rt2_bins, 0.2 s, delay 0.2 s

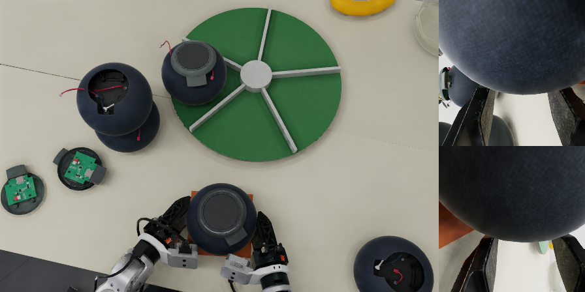R 269 -74 47, 87 37 -33, 36 -3 93, 42. L 271 71 47, 86 -39 -33, -37 -2 -93, 42. Camera 140 -23 842, 32 7 -95, 21 -98 0

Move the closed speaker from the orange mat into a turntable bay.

0 127 127 141 126 129 128 124 127 128 141 129 129 128 127
